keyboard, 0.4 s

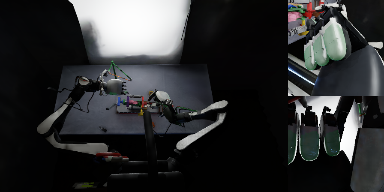R 55 1072 504, -95 30 8, -8 1 -100, 17, tips 31 88 67, 35 48 73, 15 70 -3, 30 67 -19, 44 66 -31. L -140 972 534, 14 93 34, 99 -13 -5, 85, tips 2 -131 86, 3 -22 91, 16 -80 19, 36 -79 13, 54 -79 7. Camera 1203, 2 89 46, 100 -2 0

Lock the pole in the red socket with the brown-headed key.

R> d22 r23 s2 k1 l5 x1 L> z5
